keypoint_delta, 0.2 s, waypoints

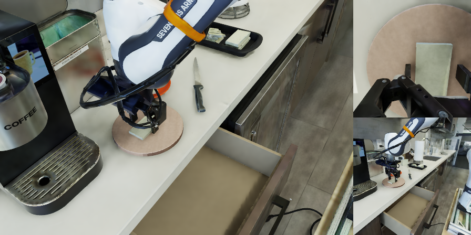R -109 567 584, 0 100 0, -82 0 58, 66. Camera 790, -3 68 73, 100 5 0

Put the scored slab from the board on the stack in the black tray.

R500500500467500523533500477
